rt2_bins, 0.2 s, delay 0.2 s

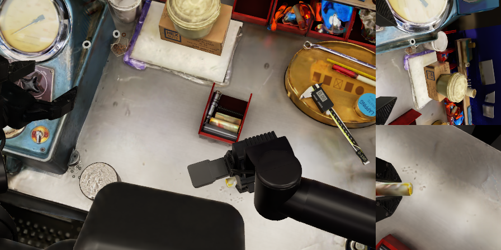R 305 -99 51, -2 0 -100, 85 52 -1, 22. L 371 319 271, 77 -26 -58, -30 -95 4, 103. Camera 71 -36 1156, 29 8 -95, 27 -96 0

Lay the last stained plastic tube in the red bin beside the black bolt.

0 165 141 143 128 128 99 228 128 128 128 128 128 128 0
